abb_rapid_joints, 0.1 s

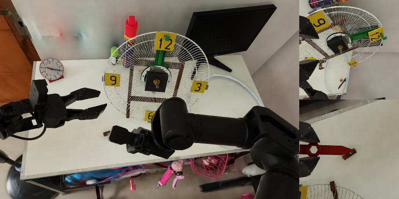R joints -80 -48 85 -125 -101 71 -34, 383 -89 101, 30 18 -94, 90 -37 21, 31. L joints -55 61 -56 -118 67 27 -20, 477 16 281, 35 -86 -36, -93 -37 0, 45. Camera 158 -11 893, 44 -20 -87, -15 -98 14
T_ROB_R: MoveAbsJ [-79.8,-47.6,85.4,-124.8,-101.4,70.7,-34.3], vmax, fine, tool0;
T_ROB_R: g_MoveTo 31.3;
T_ROB_L: MoveAbsJ [-55.5,61.4,-55.8,-117.6,66.7,26.7,-20.1], vmax, fine, tool0;
T_ROB_L: g_MoveTo 45.0;

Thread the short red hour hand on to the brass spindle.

T_ROB_R: MoveAbsJ [-79.9,-52.3,84.2,-130.4,-98.3,68.4,-38.1], vmax, fine, tool0;
T_ROB_R: g_MoveTo 0.0;
T_ROB_L: MoveAbsJ [-55.3,61.4,-55.8,-117.7,66.6,26.6,-20.1], vmax, fine, tool0;
T_ROB_L: g_MoveTo 45.2;
